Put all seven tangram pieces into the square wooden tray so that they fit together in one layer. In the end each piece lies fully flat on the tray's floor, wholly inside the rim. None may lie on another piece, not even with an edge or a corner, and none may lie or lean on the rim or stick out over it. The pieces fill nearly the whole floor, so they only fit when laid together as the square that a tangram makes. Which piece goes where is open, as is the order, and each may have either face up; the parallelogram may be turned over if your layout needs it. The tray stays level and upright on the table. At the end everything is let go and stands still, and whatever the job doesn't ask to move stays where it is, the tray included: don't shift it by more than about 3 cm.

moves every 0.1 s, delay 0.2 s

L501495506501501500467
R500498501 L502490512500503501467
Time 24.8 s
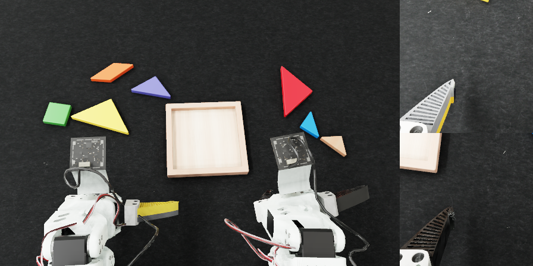C564 R534630293502585552598487517111 L473633293497584555600504499110

R500498501 L502491517499503501475
R500498501 L503495520499503501492
L504494524499504501466
R500498501 L505492527499505501466
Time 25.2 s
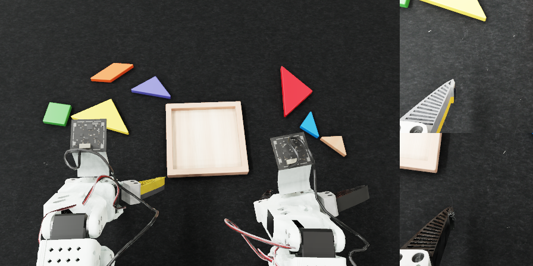C564 R534630293502585552598487517111 L473630298498583555600504498078

R500498501 L507496531499506501476
R500498501 L508501534499506501493
R499498501 L513503546499508502466
R499498501 L517502557498510502466
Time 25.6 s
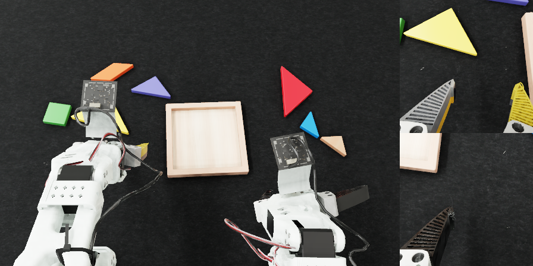C564 R534630293502585552598487517111 L475629310500584554599505491045

L520502558500510502476
L522503555501509502493
L518506531500508502500
L514508511500507502500
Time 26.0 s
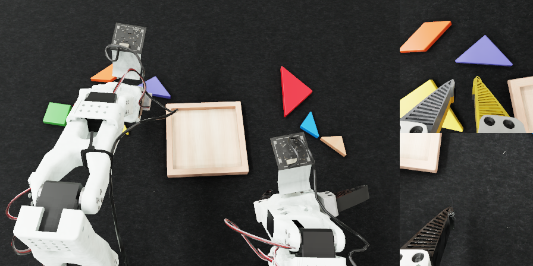C564 R534630293502585552598487517111 L481630332505584554598508480013

L507506500499504501500
L501502499499500500500
hold
hold
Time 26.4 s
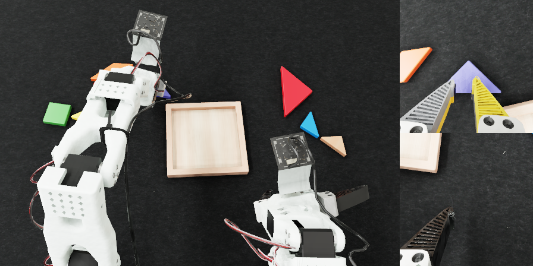C564 R534630293502585552598487517111 L485632337507585553596509473012

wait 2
L503496507
L505493513499499499500
L510494523502500498500
L515498529503500497500
L512507519
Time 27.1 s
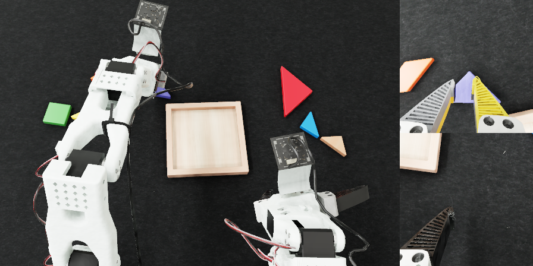C564 R534630293502585552598487517111 L486630341507584553596509473012

L507514507
L504516500498500500500
L502513499
L498509497497499500500
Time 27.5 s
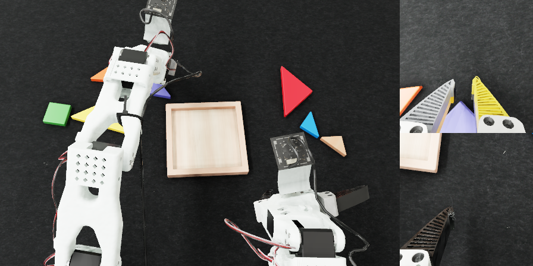C564 R534630293502585552598487517111 L490633347509584554596508473012

L496503497497498500500
L494501493494499501500
L494499490492500502500
L492498488490499502500
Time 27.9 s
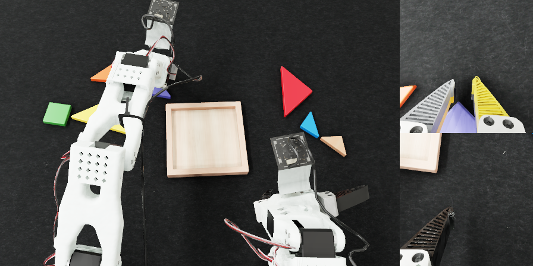C564 R534630293502585552598487517111 L489636346508585551596507472012

L492498487489499502500
L491501486489499502500
L491501486489500502500
L494501491492500502500
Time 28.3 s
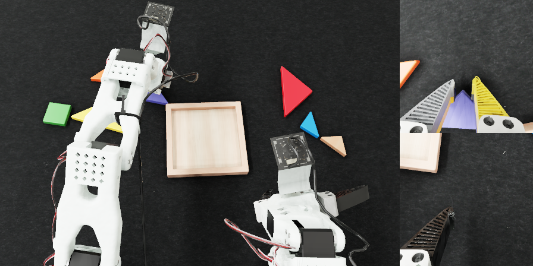C564 R534630293502585552598487517111 L486637340505593536596505473012

L498500498
L502498502502501500500
L505496504504502500500
L505492504504501499500
